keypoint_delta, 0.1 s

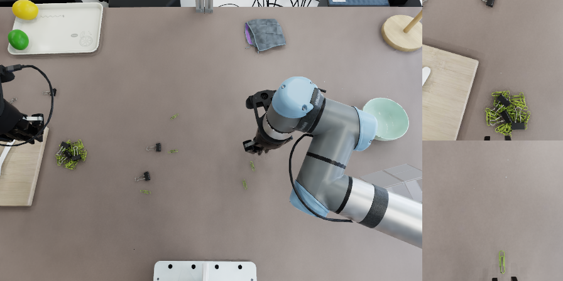R 153 747 240, 0 100 0, 97 0 26, 18. L -440 642 237, 0 100 0, 97 0 26, 18. Camera 785, 1 94 34, 100 -1 0

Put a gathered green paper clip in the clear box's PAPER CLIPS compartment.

R498522511504500501495500499 L500500500496500499505500501
